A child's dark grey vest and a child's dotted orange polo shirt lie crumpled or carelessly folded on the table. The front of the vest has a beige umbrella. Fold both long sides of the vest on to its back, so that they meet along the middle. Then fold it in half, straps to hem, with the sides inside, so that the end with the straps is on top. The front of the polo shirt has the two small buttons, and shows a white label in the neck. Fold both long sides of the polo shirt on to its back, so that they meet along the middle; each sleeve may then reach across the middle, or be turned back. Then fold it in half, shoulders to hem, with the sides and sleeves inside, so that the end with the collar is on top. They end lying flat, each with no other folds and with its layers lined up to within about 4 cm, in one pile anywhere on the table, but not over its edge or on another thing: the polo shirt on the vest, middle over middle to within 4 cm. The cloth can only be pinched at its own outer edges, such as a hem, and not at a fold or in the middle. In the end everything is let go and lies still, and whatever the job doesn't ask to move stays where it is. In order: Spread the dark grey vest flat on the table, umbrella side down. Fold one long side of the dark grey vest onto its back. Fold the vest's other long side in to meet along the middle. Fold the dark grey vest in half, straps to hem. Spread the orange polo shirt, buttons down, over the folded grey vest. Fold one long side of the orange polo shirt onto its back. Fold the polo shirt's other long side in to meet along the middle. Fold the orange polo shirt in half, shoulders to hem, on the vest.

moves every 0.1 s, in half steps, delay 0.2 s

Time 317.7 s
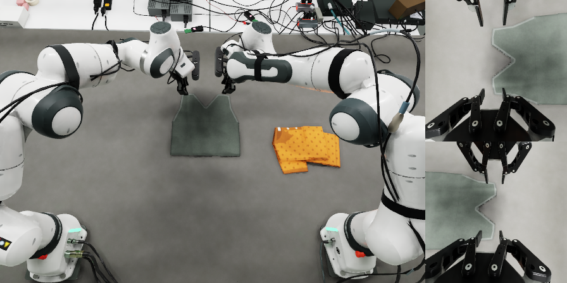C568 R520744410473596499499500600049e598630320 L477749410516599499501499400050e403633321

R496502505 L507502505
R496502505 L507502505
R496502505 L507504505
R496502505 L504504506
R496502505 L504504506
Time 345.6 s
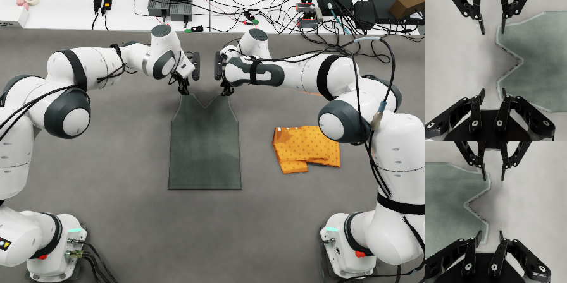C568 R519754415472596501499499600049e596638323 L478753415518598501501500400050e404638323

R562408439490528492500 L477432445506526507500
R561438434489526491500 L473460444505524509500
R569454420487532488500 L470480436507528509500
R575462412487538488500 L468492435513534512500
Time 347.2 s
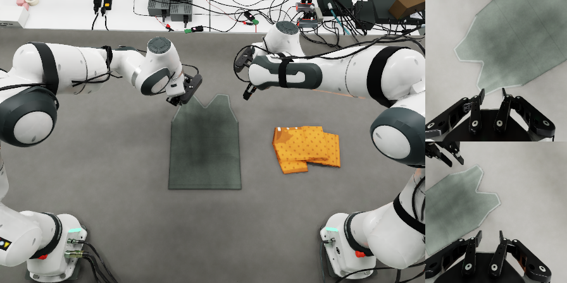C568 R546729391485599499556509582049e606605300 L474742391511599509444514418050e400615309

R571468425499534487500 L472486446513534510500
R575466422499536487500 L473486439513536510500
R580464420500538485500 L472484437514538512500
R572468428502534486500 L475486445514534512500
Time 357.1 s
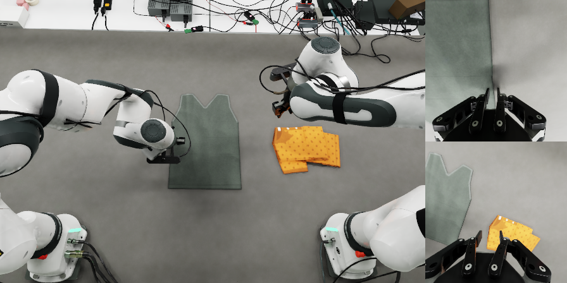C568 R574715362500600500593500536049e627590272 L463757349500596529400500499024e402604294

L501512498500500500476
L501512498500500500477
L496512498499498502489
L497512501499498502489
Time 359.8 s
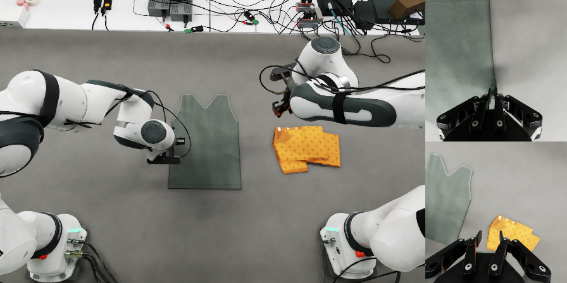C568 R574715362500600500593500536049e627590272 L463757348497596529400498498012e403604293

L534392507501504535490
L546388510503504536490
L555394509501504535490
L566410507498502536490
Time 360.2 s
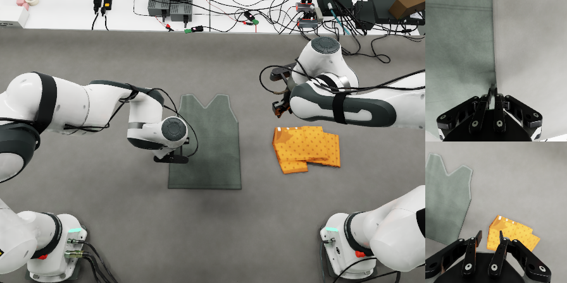C568 R574715362500600500593500536049e627590272 L466749348480594529402480498012e404604291

L575426502496502535490
L585452502495502535490
L592474501493500534490
L594494502491500533490
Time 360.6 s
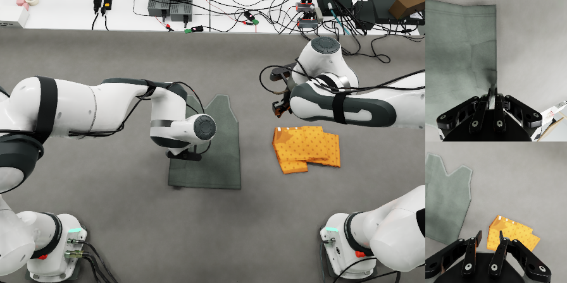C568 R574715362500600500593500536049e627590272 L473737349463587533408461497012e410607289

L594504502488498534490
L590514502487498531490
L587518503488498530490
L578520506489498526490
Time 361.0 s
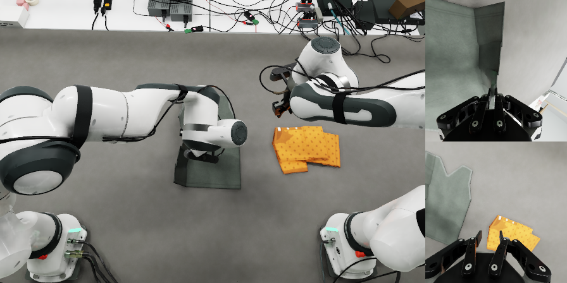C568 R574715362500600500593500536049e627590272 L483738348447579532416445497012e423619292

L569518505490500524490
L554510505491500518538
L543498507491500511538
L532482507491500505538
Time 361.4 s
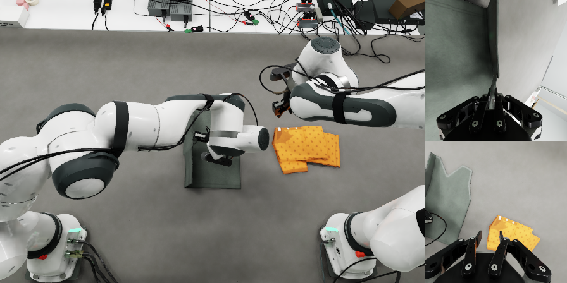C568 R574715362500600500593500535049e627590272 L490743348438572531424436497012e433633293

L526470506491500501527
L527448502492502499514
L531432498492502499500
R494504498 L528408494493500497500
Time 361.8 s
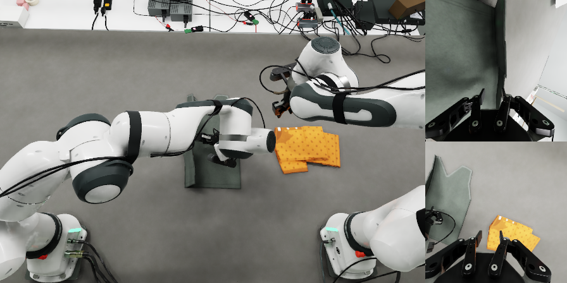C568 R574715362500600500593500535049e627590272 L493746349435570530426433496050e438642292

R489508495502504501500 L525390491493498495500
R473520491504506500500 L496394505493488484500
R458532487508510501500 L468400515495482476500
R447544483511514500500 L437418526496474468500
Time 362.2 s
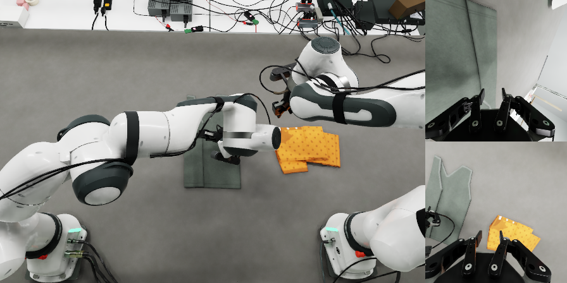C568 R574715362500600500593500535049e626590272 L496738350436570531425434494049e437639292

R441552480511516500500 L415436533498468462500
R451548487509514499500 L423450520496474466500
R454550490510514497500 L419454512496474466500
R453550494512514496500 L422454507500474463500
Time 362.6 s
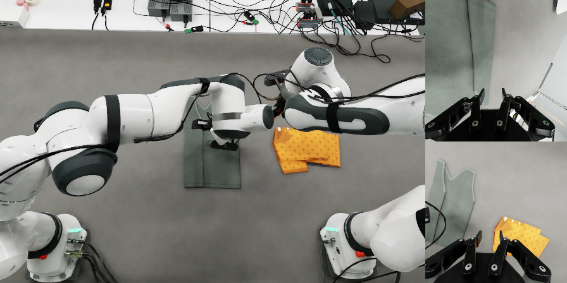C568 R566720358497600504595501530049e625590273 L488732358442578525419445482049e429629295

R460542497510512496500 L441456497500478468500
R457546493510512496500 L434454503501476466500
R454548492512512496500 L430450508502474464500
R461542495512510496500 L442454504502478468500
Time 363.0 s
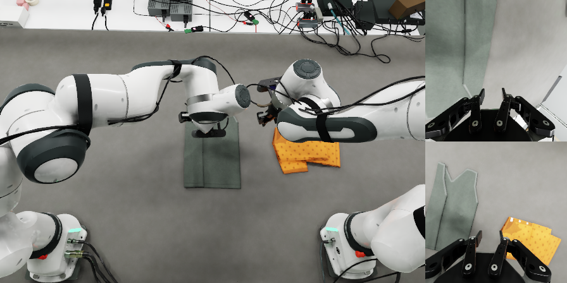C568 R560725356497600508597501524049e621591275 L478730363450584520415457471049e418618297

R456546491512510496500 L433452511500474468500
R453550489512512496500 L429450514501472466500
R460544492512510496500 L442452509499476470500
R454548490512510496500 L435450517499472470500
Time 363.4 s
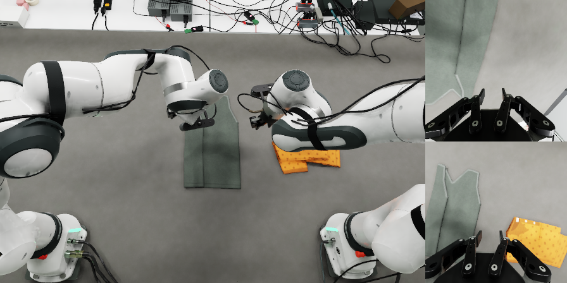C568 R555730355498599512598500519049e617592277 L469729368460590516414469460049e409610296

R450550490512510498500 L432450520498468469500
R455542493510510497500 L446452515498474473500
R455546495512510498500 L442450522497472471500
R451548497513510499500 L438450525498470469500
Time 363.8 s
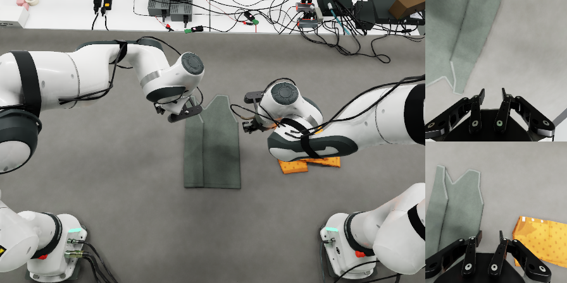C568 R549735352498599516599499514049e613593279 L458727373468594510418478447049e401605296

R458540502512510498500 L451452519499476471500
R457544504512510498500 L443450524497474471500
R458544507513510499500 L443448524498474469500
R461542510513508501500 L450448521499478471500
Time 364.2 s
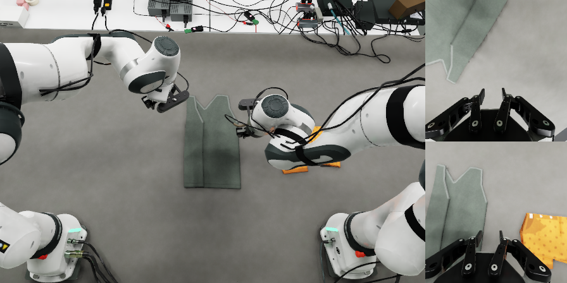C568 R544740349499598520600499509049e609595281 L449726378477597505426486435049e394602295

R464542509511508500500 L452448522500482474500
R468538509511506500500 L461450516501484477500
R470532509510506497500 L471452512500488478500
R472528510509506499500 L478454511502490479500
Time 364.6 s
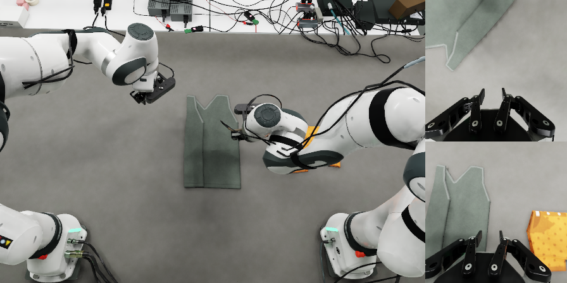C568 R540744348499597523600500505049e604597282 L440724382487599501434492425049e390600294

R475526509509504499500 L484456508501492481500
R479522513509504499500 L489456506502496484500
R482522512509502499500 L491456505502498486500
R482522512507502499500 L492456503502498486500
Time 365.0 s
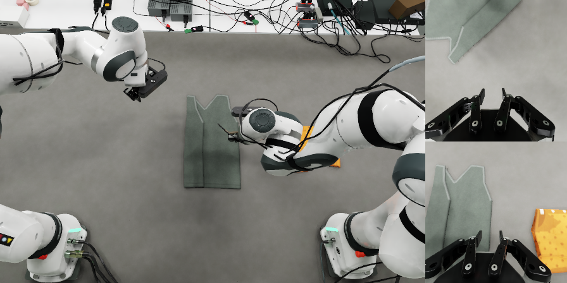C568 R538746348499597525600500503049e601599283 L436723385492600499439494421049e387599294

R483522510507502499500 L492456503502496484500
R481522510507502499500 L491454507504496484500
R483520510507502499500 L494456504503500486500
R485516511507500499500 L497456501505502489500
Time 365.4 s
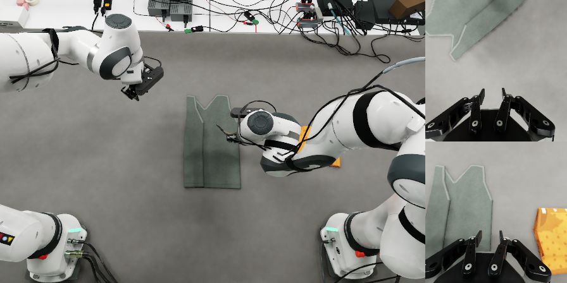C568 R537747348499597526600500501049e600599283 L434723386495600498442495419049e386599294

R488514513507500499500 L503456497505504489500
R488514513507500499500 L506458496505504489500
R490512513507500499500 L506458496504504491500
R488514513507500499500 L506458496504504491500
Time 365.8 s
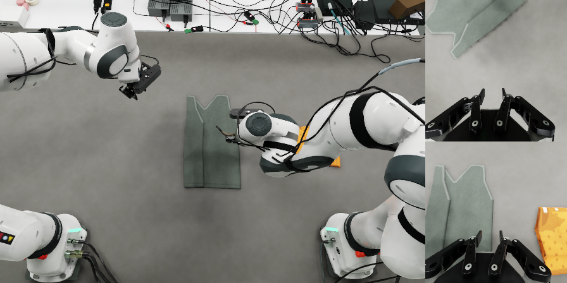C568 R537748348499596526600500501049e599600283 L433723386496600498443496418049e385599294

R490514509 L503460497503504493500
R493512508 L502470496504502495500
R496506505 L499482497
L501496498
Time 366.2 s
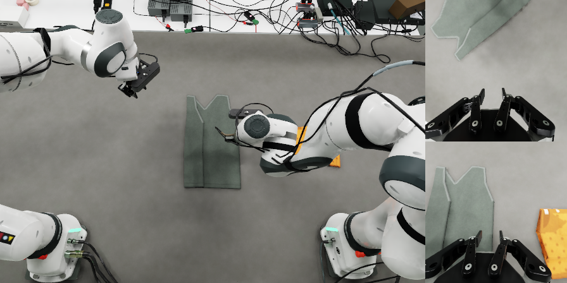C568 R535749349500596529600500501049e597601283 L434718386499600499442499419049e385597291

R502496501 L503506499
R503494499 L506510502
R503494497 L505508504
R503494497 L506506507
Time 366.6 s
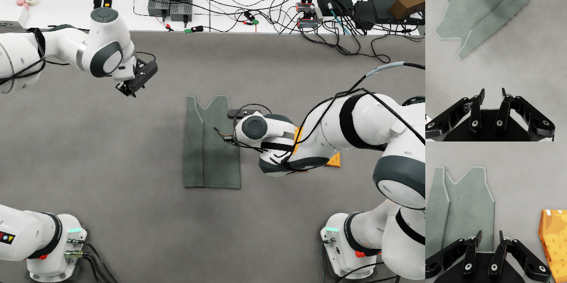C568 R535750349500596529600500501049e596602284 L433717385500600500442500419049e384596289

R503494497 L506504507
R503494497 L506504507
R503494497 L506504507
R503494497 L506504507
R503494497 L506504507
R503496497 L504504506
R503496497 L502502505
R504498495
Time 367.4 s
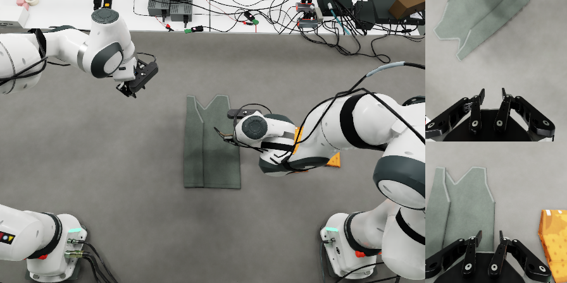C568 R535750350500596530600500501049e596602284 L434718385500600500441500419049e384596290

R504500495
R506500496
R504500495
R503500497
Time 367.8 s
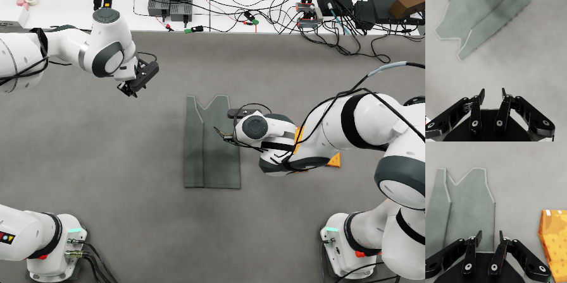C568 R535749349500596530600500501049e596602283 L434718386500600500441500419049e384597291

hold
hold
hold
hold
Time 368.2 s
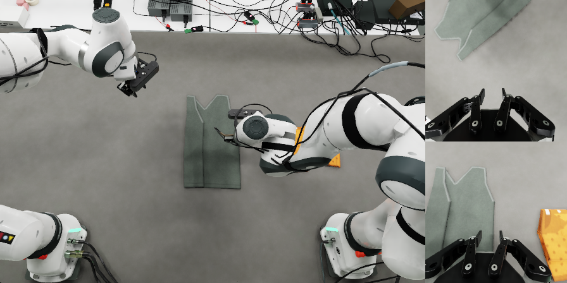C568 R535749349500596529600500501049e596601283 L434718386500600500441500419049e384597291

hold
R502512501
R504522502
R504530502
R503534503
R498534506
R495536507
R493538508
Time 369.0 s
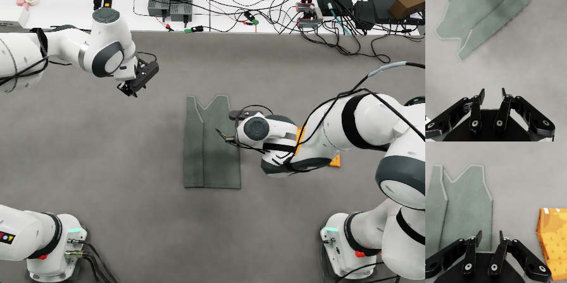C568 R537751348500596529600499501049e596602284 L434718386500600500441500419049e384597291

R491540507
R491538507
R488532508
R487526510
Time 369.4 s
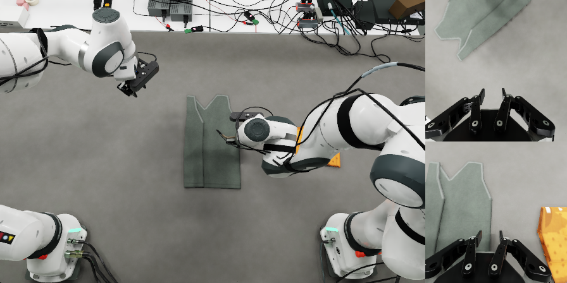C568 R537754348500596529600499501049e595603284 L434718386500600500441500419049e384597291

R487522510
R485518511
R485518511502500501460
R487518510502500501460
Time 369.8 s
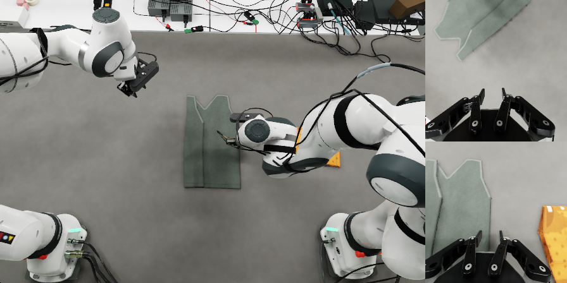C568 R538755348500596528600500501049e593604285 L434718386500600500442500419049e384597291

R487514510502500501460
R493510508502500501467
R496504505500500500483
R499498502500500500489
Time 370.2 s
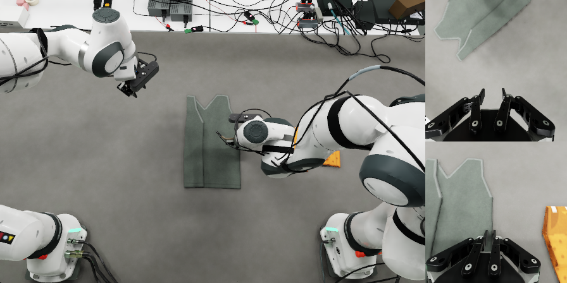C568 R536757349500596529600500501011e591605285 L434718386500600500442500419049e384597291

R502494501500500500489
R503494499500500500489
R503496497
R503496497
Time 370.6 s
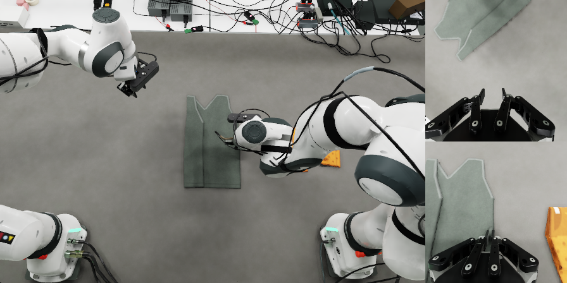C568 R535757349499596530600500501011e591606286 L434718386500600500442500419049e384597290

R503496497
R503496497
R503496497
R503496497
R503496497
R503496497
R503496497
R503496497
R503496497
R505496498
R505496498
R505498498
R503498497
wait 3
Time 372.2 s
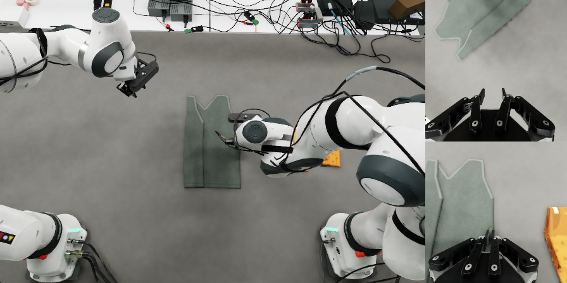C568 R536757349499596529600500501011e591605285 L434718386500600500442500419049e384597290

R500490500500500496490
R497480501499500491490
R489456500500500485490
R478436500498498478490
R463426500499498471490
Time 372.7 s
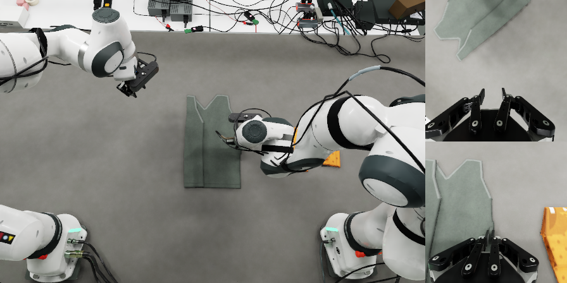C568 R537755349503595530600497500011e593604284 L434718386500600500442500419049e384597290

R453424498496498466490
R441434497495498465490
R431448494495498464490
R419466493493498465490
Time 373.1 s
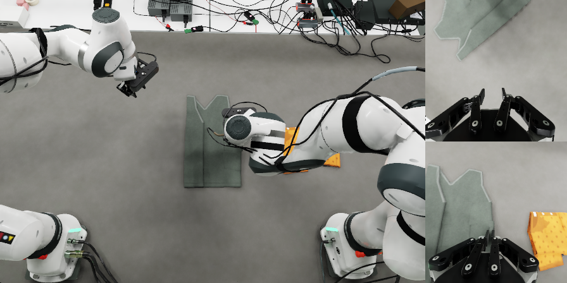C568 R535742350519593532598480499011e595601281 L434718386500600500442500419049e384597290

R410482493491498464490
R399506493489498463490
R394524496489498463490
R392544495489500463490
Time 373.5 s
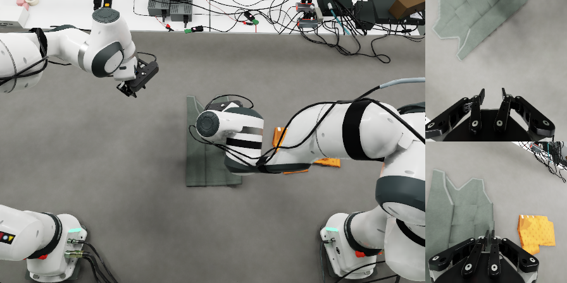C568 R528731350536587533593462498011e589605279 L434718386500600500442500419049e384597290

R393558493488500465490
R396570490488500467490
R401578490487500469490
R410582487487500473490
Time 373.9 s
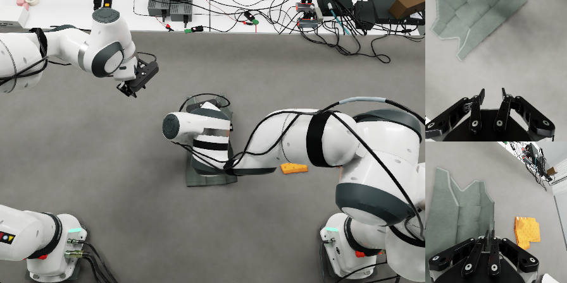C568 R519730350550580534585448497011e577615280 L434718386500600500442500419049e384597290

R417584486486500475490
R433576484485500483490
R447566483485500490490
R458554481484500496538
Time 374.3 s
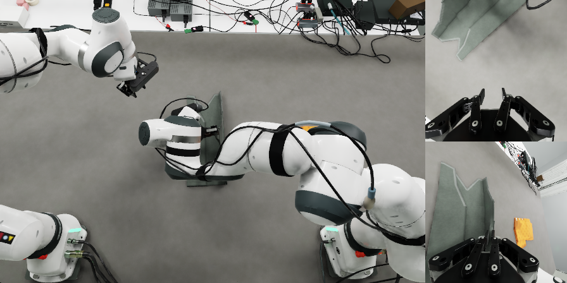C568 R510736351563570535575434496011e565633282 L434718386500600500442500419049e384597290

R467542480483500500538
R467520474483498500538
R465508470482498501527
R467512469482498501515
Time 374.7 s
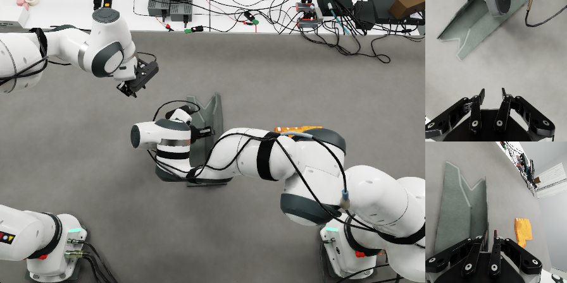C568 R506737352564568535574433495033e561640282 L434718386500600500442500419049e384597290

R470514468482498501500 L504500502
R475518471482496501500 L503502503
R478520474481496503500 L505502504499498497500
R480520475481496503500 L505504504
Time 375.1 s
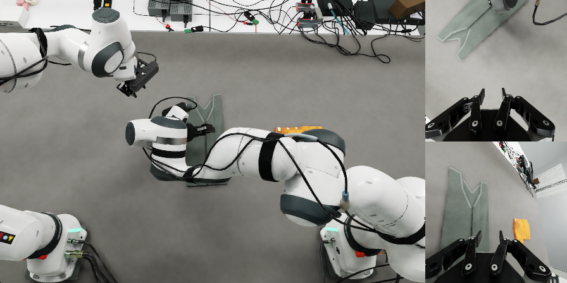C568 R504732351564568535574433496049e561641282 L434718386500600500442500419049e384597290

R483518474480496502500 L505504504
R485516474480496502500 L507504505
R485514474480496502500 L507506503
R486518475481496503500 L507506503
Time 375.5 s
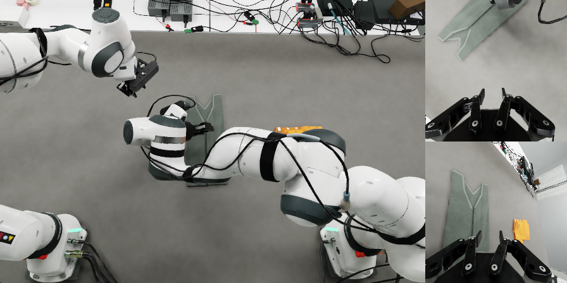C568 R503730351563569535574433498049e561640282 L434718386500600500442500419049e384597290

R487524473482496501500 L507506503
R489530474482498501500 L507506503
R492534473482498501500 L507506503
R490536472482498501500 L507506503
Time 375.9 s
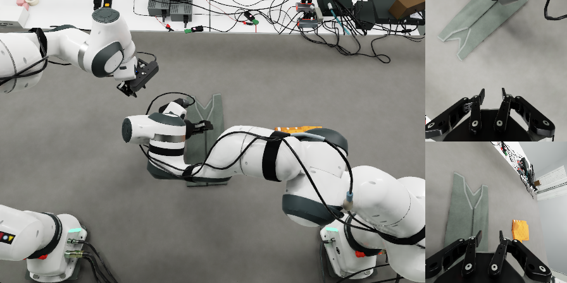C568 R502727352563570535575434499049e561639282 L434718386500600500442500418049e384597290

R490536472482498501500 L507506503
R491532479485498500500 L507506505
R492526488491498501500 L507506505
R491520494 L505504504
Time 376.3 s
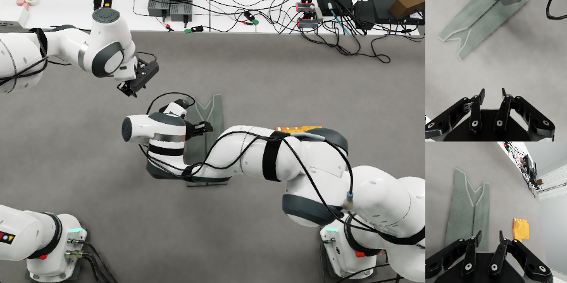C568 R502729349562572531575434503049e561639282 L434718386500600500442500418049e384597290

R492514499 L505502504
R490508503 L503500503
R490502503 L503498503
R492500503
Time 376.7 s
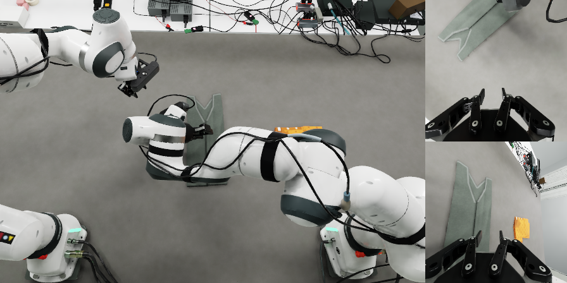C568 R502732348563572530574433505049e561640282 L435719386501600500443500418049e384597291

R497498503
hold
hold
hold
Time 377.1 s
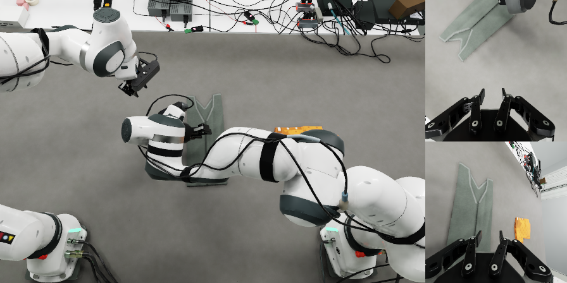C568 R501732348562572531575434505049e561641282 L435718387501600500443500418049e385597291

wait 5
R509496515491490505500 L509508506499492497500
R517492533483478510500 L521516513498486495500
R530494549475470514500 L532526522497480492500
R547490554472464517500 L540534529497474490500
R556490553469462518500 L546538536498470488500
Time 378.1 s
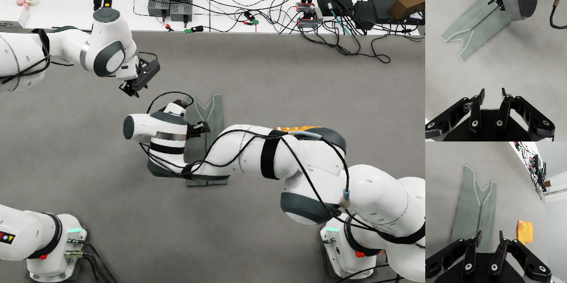C568 R500733352557576531577437513049e562639284 L436719387503600499445500417049e385598292

R560490548469460518500 L551540540498470488500
R563494543470458516500 L551538540498470488500
R560498539470458516500 L552536541499470487500
R556500538470456516500 L552536541501468487500
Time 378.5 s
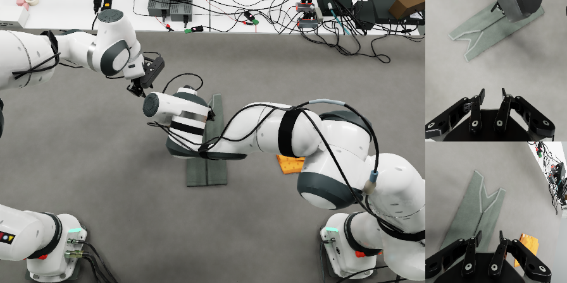C568 R504734364542587528577450539049e571628290 L442725390509600496457500410049e387602298

R552502536467458517500 L551534540500468489500
R550504537471456518500 L551534540500468489500
R547502539473456519500 L551534538500470489500
R546504540478454521500 L553534539500470489500
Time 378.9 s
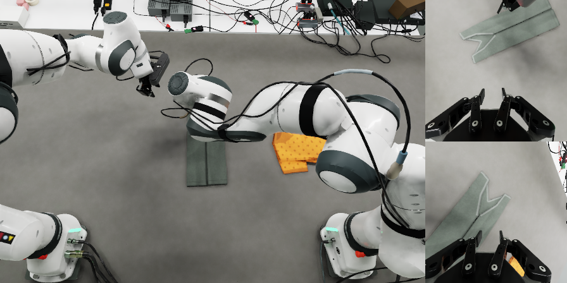C568 R511735374528594522570465562049e580621296 L448730395516599496470501405049e388606304

R545504538482454523500 L553536539500470489500
R543502537486454523500 L553536539500470489500
R544502535488452523500 L553536539500470489500
R542502534488452523500 L554536537500470489500
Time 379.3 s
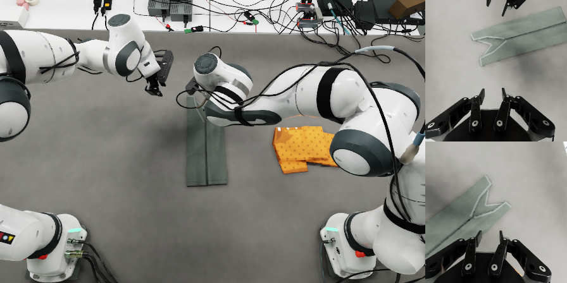C568 R516737384512598517556479580049e589618303 L455734399522598497482501402049e390611309

R542502534488452523500 L557534536499472491500
R541502536490452524500 L561532531500478494500
R541502538489452526500 L567530527502484496500
R536506538489452526500 L572530525503488497500
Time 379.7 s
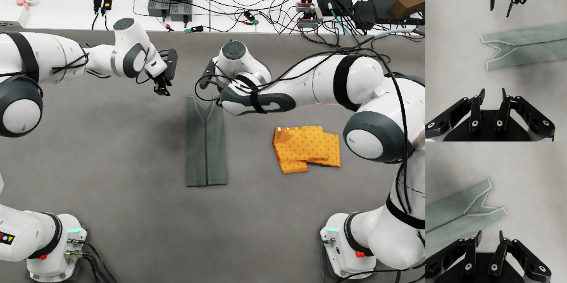C568 R521738393496599513537490592049e598617309 L461739403527596497494499400049e393616313

R531510541489452526500 L573530521503490497500
R505524541491456522500 L573530521503492499500
R478538543494462521500 L571532522503492499500
R449544535495472517500 L562528523504494500500
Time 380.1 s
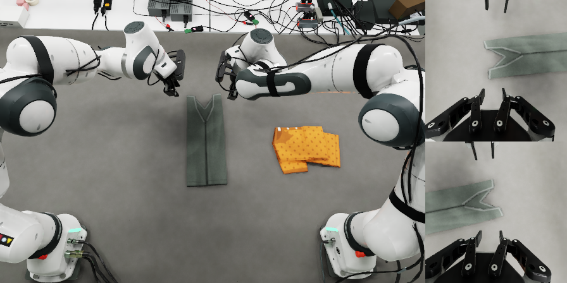C568 R528738400481598505515498599049e606619316 L471743404529596498497498400049e396622316

R433546527495480513500 L550524520504494502500
R434542519496488509500 L537518520504494502500
R443534513496490505500 L527514518505494504500
R453526509497492503500 L520510515505496504500
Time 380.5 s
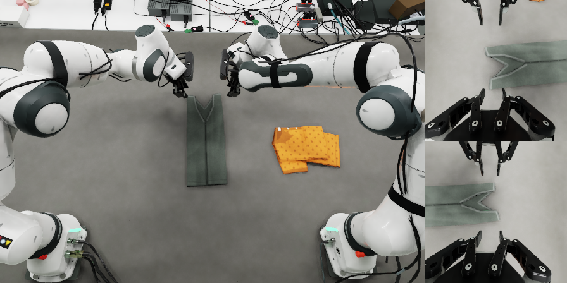C568 R523743406473596502504499600049e609625322 L479746405531595498499498400049e400627318

R464520505497492501500 L514508512505496504500
R471516501497494501500 L513508512505496504500
R474516500496494500500 L511508511504496506500
R477516499496494500500 L511508511504496506500
